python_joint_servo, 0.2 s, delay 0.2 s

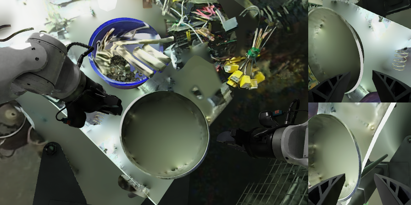R joints -26 11 12 -123 148 53 -29, 287 -257 108, 14 50 -86, -9 -86 -51, 43. L joints 15 -32 -7 -118 19 -39 -52, 332 44 105, -1 -52 -85, 18 84 -52, 44. Camera 104 6 852, 34 -8 -94, 11 -99 13
right.servo_j([-0.457, 0.195, 0.203, -2.150, 2.588, 0.932, -0.503])
right.gripper.move(0.043)
left.servo_j([0.265, -0.556, -0.114, -2.065, 0.327, -0.679, -0.903])
left.gripper.move(0.044)

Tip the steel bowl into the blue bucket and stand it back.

finish()
